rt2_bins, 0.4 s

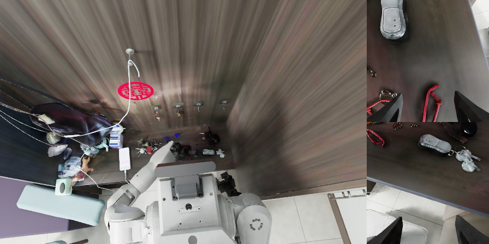R 208 -232 100, 71 23 -67, 31 -95 0, 59. L 374 -52 71, -9 -46 -88, -97 24 -2, 58. Camera 35 7 1520, 38 -3 -93, -10 -99 -1

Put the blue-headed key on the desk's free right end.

0 128 128 128 128 128 128 86 106 207 127 166 119 116 102
